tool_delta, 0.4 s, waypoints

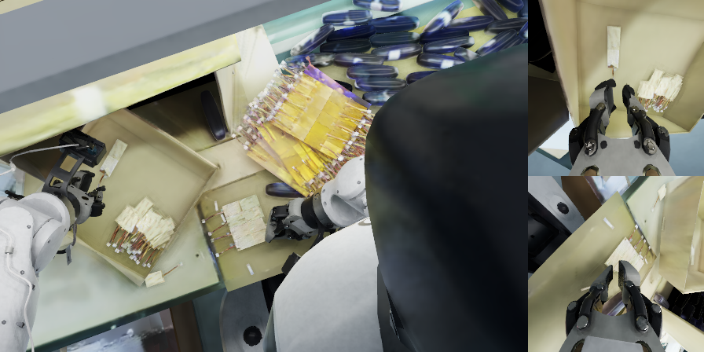R 13 1043 73, -64 73 -24, -75 -54 38, 9. L -310 979 147, 12 91 40, 90 7 -43, 12. Camera 1076, 0 99 17, 100 0 0

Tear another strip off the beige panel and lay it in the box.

R500500500500500500501 L508646466483490539500
